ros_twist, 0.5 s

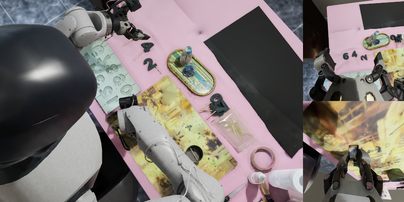R 234 -41 15, 0 0 -100, 90 -43 0, 24. L 462 238 221, 81 -14 -57, -16 -99 1, 121. Camera 170 -217 1206, 15 20 -97, 80 -60 0

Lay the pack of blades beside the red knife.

right_twist: {linear: {x: -0.001, y: -0.001, z: 0.057}, angular: {x: 0.00, y: 0.00, z: 0.00}}
right_gripper: {position: 0.012}
left_twist: {linear: {x: 0.000, y: 0.000, z: 0.000}, angular: {x: 0.00, y: 0.00, z: 0.00}}
left_gripper: {position: 0.121}
